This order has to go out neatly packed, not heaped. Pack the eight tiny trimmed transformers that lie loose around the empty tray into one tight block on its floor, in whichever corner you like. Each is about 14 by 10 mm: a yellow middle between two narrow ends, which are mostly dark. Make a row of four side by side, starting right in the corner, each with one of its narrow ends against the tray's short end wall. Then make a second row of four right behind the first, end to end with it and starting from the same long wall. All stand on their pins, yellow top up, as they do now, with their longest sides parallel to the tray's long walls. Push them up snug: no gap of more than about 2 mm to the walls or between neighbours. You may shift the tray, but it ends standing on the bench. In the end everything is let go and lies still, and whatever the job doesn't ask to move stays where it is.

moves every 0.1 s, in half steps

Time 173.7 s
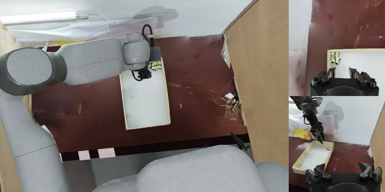C580 R556783266468551580593503535090e612667166 L505816327520597509511507401036e433684292

hold
hold
hold
hold
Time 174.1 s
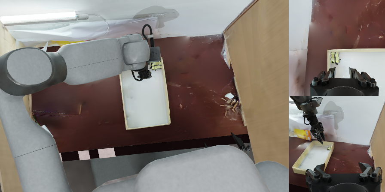C580 R556783266468551580593503535090e612667166 L505816327520597509511507401036e432684292

done
